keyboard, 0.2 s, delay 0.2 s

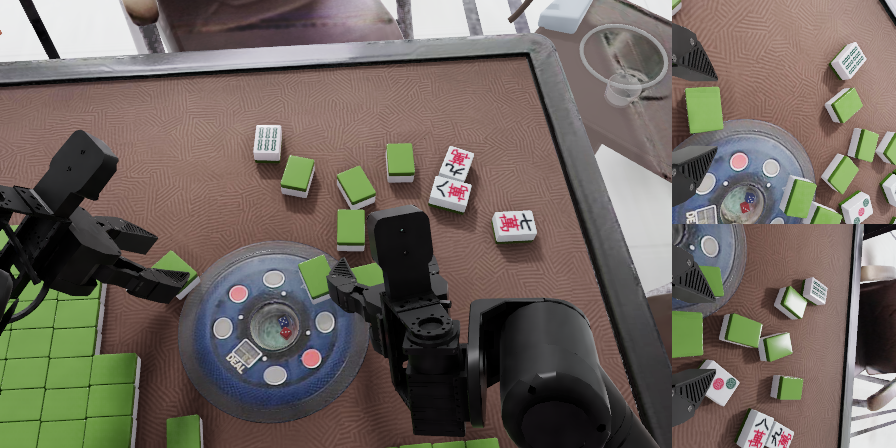R 45 686 330, -18 68 71, 97 1 24, 64. L -206 689 333, 38 87 31, 67 -3 -74, 62. Camera 752, 0 87 49, 100 0 0

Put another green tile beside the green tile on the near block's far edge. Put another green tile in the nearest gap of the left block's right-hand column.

R> a1 f5 w1 k1 x1 L> f5 w2 i1 q4 j1
